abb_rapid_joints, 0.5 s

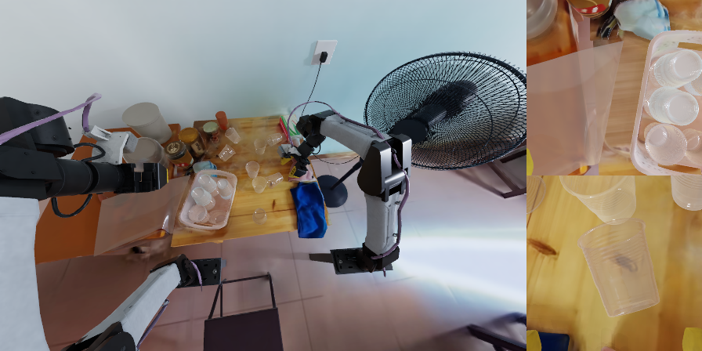R joints 19 134 112 -78 -41 -85, 360 -69 89, -34 58 -74, 94 26 -23, 73. L joints 18 68 84 -80 9 17, 239 363 288, 46 -1 -89, -1 -100 1, 93. Camera 46 73 638, 46 -6 -89, -6 -100 3
T_ROB_R: MoveAbsJ [19.4,133.9,112.3,-78.3,-41.2,-85.2], vmax, fine, tool0;
T_ROB_R: g_MoveTo 73.2;
T_ROB_L: MoveAbsJ [18.5,67.9,83.8,-80.0,9.0,16.6], vmax, fine, tool0;
T_ROB_L: g_MoveTo 93.4;

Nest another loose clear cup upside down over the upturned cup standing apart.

T_ROB_R: MoveAbsJ [20.2,134.1,112.1,-76.1,-44.3,-85.5], vmax, fine, tool0;
T_ROB_R: g_MoveTo 73.6;
T_ROB_L: g_MoveTo 93.9;
